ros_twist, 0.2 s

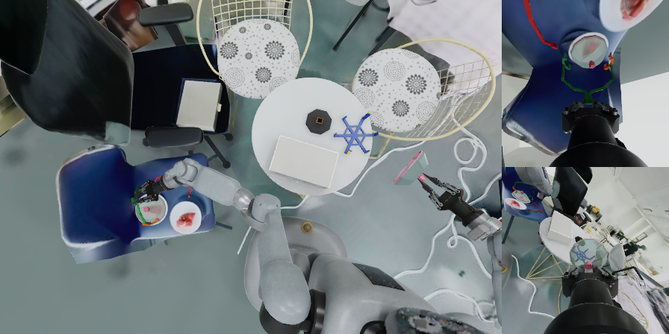R 415 -239 199, 61 61 -50, 75 -26 61, 24. L 121 812 -33, -56 75 -35, -83 -51 21, 22. Camera 221 327 1141, 12 2 -99, 20 -98 0

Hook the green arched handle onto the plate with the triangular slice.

right_twist: {linear: {x: 0.000, y: 0.000, z: 0.000}, angular: {x: 0.00, y: 0.00, z: 0.00}}
right_gripper: {position: 0.000}
left_twist: {linear: {x: -0.013, y: 0.012, z: -0.080}, angular: {x: -0.05, y: 0.06, z: 0.05}}
left_gripper: {position: 0.000}
